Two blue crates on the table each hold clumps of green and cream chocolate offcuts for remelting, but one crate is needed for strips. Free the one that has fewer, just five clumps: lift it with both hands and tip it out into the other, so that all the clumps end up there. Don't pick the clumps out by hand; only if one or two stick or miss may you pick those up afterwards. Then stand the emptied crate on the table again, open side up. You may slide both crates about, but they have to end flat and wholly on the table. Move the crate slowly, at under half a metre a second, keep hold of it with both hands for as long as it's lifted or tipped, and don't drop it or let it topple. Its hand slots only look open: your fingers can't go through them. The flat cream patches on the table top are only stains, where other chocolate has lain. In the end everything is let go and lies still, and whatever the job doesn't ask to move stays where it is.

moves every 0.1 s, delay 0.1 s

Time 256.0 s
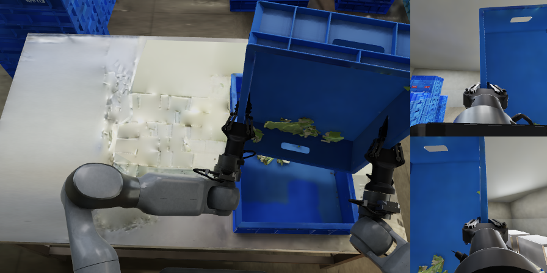C564 R624700363519465592598498479015e654694224 L530701382521453586597500476016e437688308

R501505505517500496490 L499504504517499495490e501566497
R499510507516499496490e494544525 L497509505516499495490e503567493
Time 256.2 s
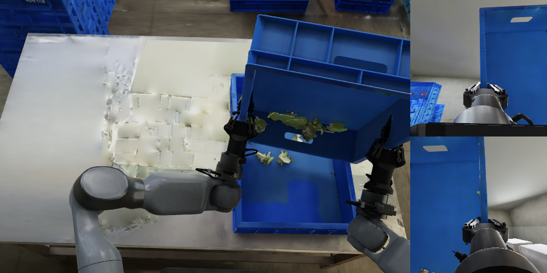C564 R625698363518451585598498478015e653695231 L530700382519439577597499476016e438701308

R501514504516500497490e490576503 L499510504514499496490
R504515501518500497490e478615484 L501510502512500497490
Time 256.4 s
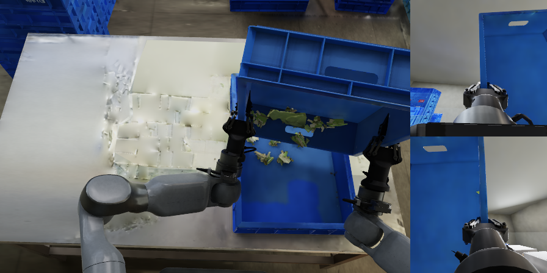C564 R624698364516448584598497479015e653698234 L529702383516432571597499477016e439710307

R509519497521501497490e458648470 L505509499511501498490e513542490
R515521492517503498490e460635466 L508506497506501499490e508529493
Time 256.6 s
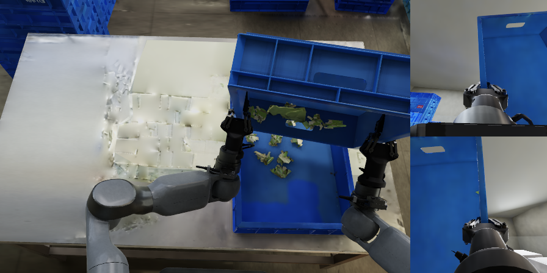C564 R621697367514443581598496481015e652705236 L526703385513425565598498478017e441717305

R525525485513505499490e463617461 L515504493502503501490
R536527479509507500490e469594458 L525500486501506502490
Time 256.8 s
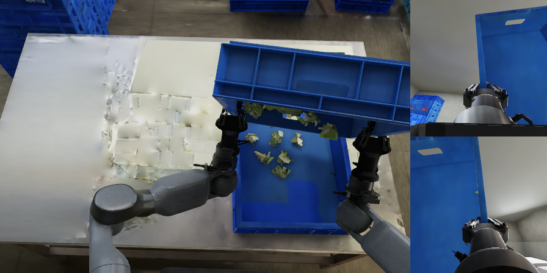C564 R617696369510437577599497484015e649716237 L522704387509423563598497482017e441722304

R537527478505508501490e475569460 L527501485500506502490
R532525482502507501490e483543469 L524501487500506502490
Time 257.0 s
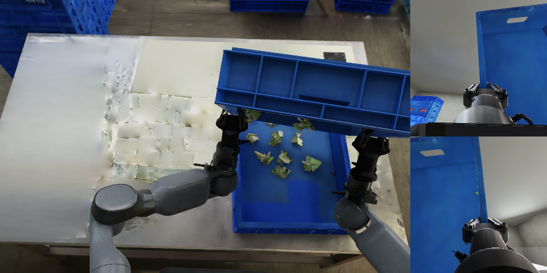C564 R619697367511433573598497482014e646728233 L525704386511423562598498481017e442722304

R519517491500504502490 L514500491499504501490
R505505499 L503500497
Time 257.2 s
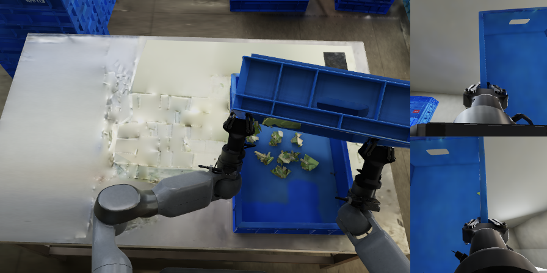C564 R624702364513432572598497478014e643735228 L530704384515423562597500477016e443722304

R503500500
R503499500
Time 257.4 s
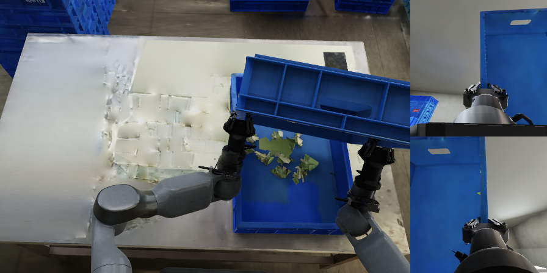C564 R624703364514432572598497478014e642736227 L530705383515423562597500476016e443722304

R503499500
R502498500
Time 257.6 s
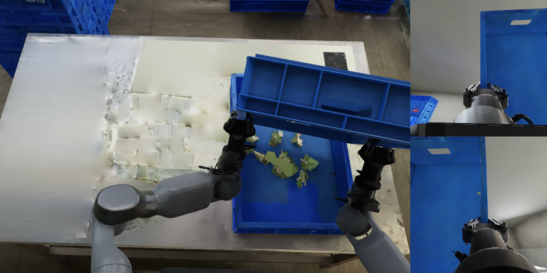C564 R624703364514432572598497478014e642736227 L530704383515423562597499476016e443722304

R502499500
R502499500
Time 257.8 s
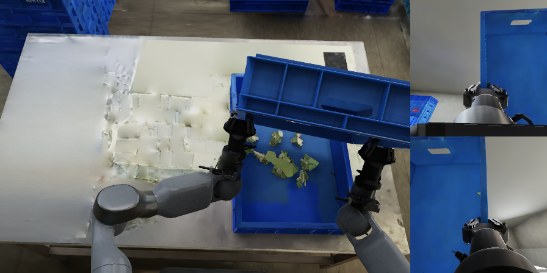C564 R624703364514432572598497478014e642736227 L530704383515423562597499476016e443722304

hold
hold
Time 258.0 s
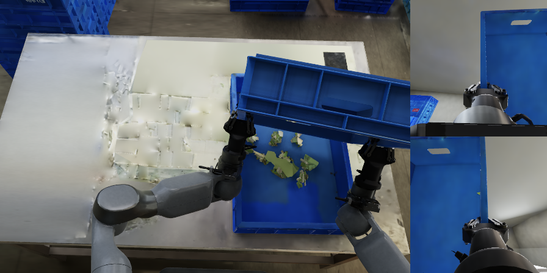C564 R625703364514432572598497478015e642736227 L530704383515423562597499476016e443722304

R501497499495500502490 L500497500496500501490
R501494499491500503490 L500495499492500502490
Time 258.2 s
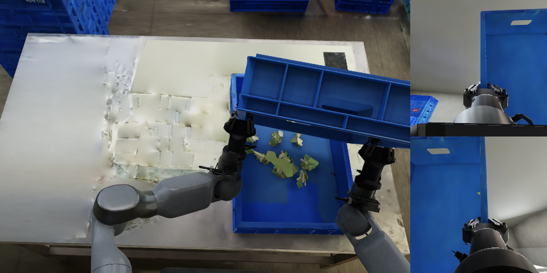C564 R625703364515433573598498478015e643735227 L530704384515424563597499476016e442722304

R499490497487500502490 L499491497487500503490e473503492
R499491496483500503490e520452482 L499490497483500504490e469507488
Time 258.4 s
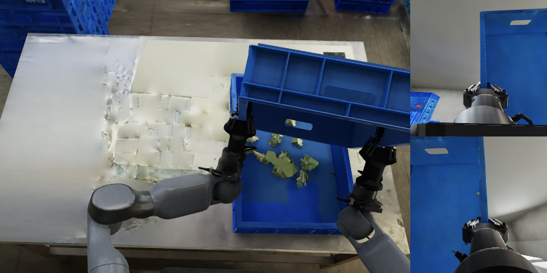C564 R625702365518442580597500478016e647727224 L531703384518432571597501477016e437721303

R497493496481499503490e519442483 L497494496481500502490
R496495495482499503490 L497496495482500502490
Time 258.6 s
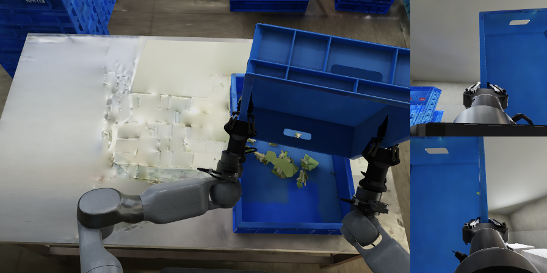C564 R626702364520455587598501478017e650717221 L531703383519443580597500476016e432721301

R486497497482498501490 L486497496482500503490e473497490
R476496500483497500490 L476495496483499503490e467498486
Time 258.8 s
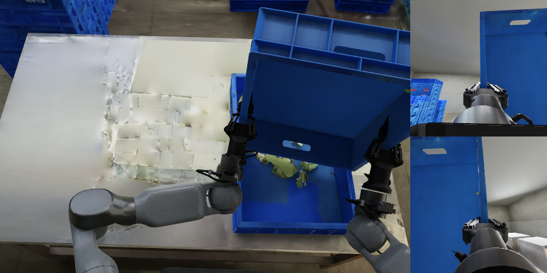C564 R625702364521465591598501478017e653707221 L530703382521452585597500476016e428720300

R467495502486497500490e502481502 L466496496486498502490
R465496502489498501490 L464496497489498502490
